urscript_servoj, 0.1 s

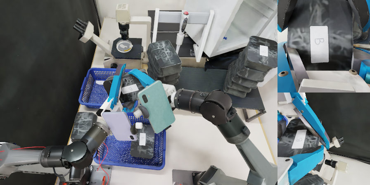R joints 45 71 -94 14 58 40, 264 33 403, 45 75 -48, 36 34 87, 120. L joints -84 53 -52 76 60 120, 272 72 380, 88 -44 -18, -35 -34 -87, 127. Camera -81 7 915, 53 3 -85, 6 -100 0
servoj([0.7778, 1.2398, -1.6336, 0.2460, 1.0201, 0.6963]) # right
rq_move(14) # right
servoj([-1.4612, 0.9213, -0.9063, 1.3329, 1.0489, 2.0957]) # left
rq_move(1) # left

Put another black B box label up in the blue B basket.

servoj([0.7771, 1.2389, -1.6239, 0.2547, 1.0176, 0.6873]) # right
rq_move(51) # right
rq_move(0) # left
